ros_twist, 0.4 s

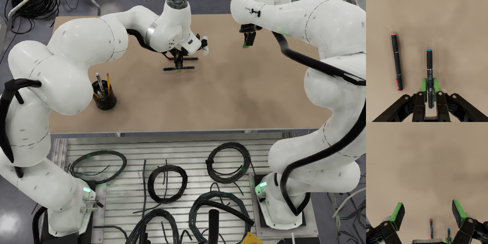R 555 -290 128, 0 0 -100, -100 0 0, 80. L 483 -23 42, -1 0 -100, -100 -5 1, 10. Camera -227 -4 1049, 41 -3 -91, -3 -100 1

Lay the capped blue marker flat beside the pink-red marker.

right_twist: {linear: {x: 0.000, y: -0.021, z: 0.007}, angular: {x: 0.00, y: 0.00, z: 0.00}}
right_gripper: {position: 0.080}
left_twist: {linear: {x: -0.002, y: -0.031, z: -0.016}, angular: {x: 0.01, y: 0.00, z: -0.07}}
left_gripper: {position: 0.000}
